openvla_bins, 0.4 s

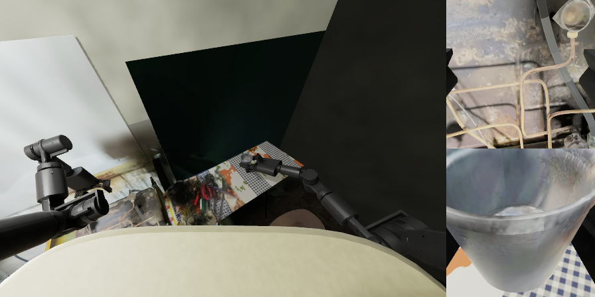R 123 72 873, -72 -13 68, 61 -58 54, 59. L -621 234 776, 6 65 75, 92 -34 22, 75. Base. Camera 818, 0 -68 -73

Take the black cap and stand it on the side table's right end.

128 143 144 128 128 128 176 128 143 144 128 128 128 255 128 128 128
